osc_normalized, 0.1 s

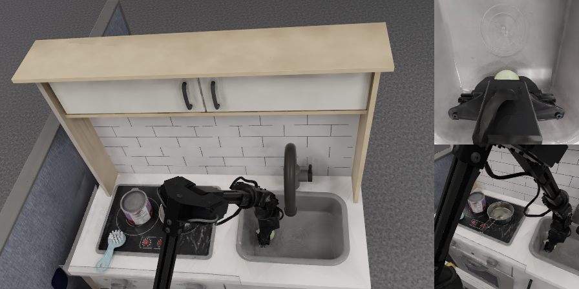R 300 -155 -42, -1 0 -100, -100 -2 1, 33. Camera -194 -255 886, 62 21 -76, 15 -98 -15

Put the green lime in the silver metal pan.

[-0.001, -0.003, 0.110, 0.000, 0.000, 0.000, 1.00]
